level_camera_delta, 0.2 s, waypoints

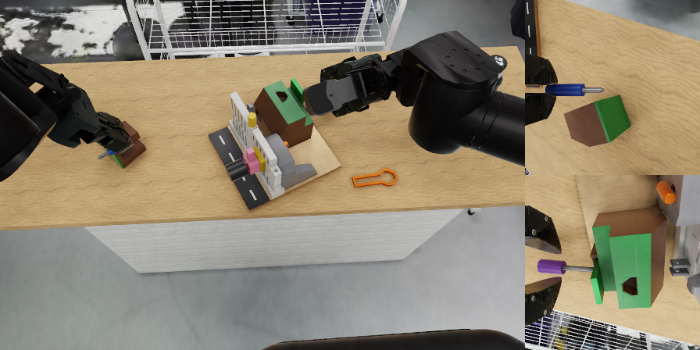R 131 635 503, -26 83 49, -32 -55 77, 31. L -246 614 382, 31 91 26, -47 -8 88, 11. Camera 827, 0 89 45, 100 0 0

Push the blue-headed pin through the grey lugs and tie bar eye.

R505505489517499510501 L530476545509484483489
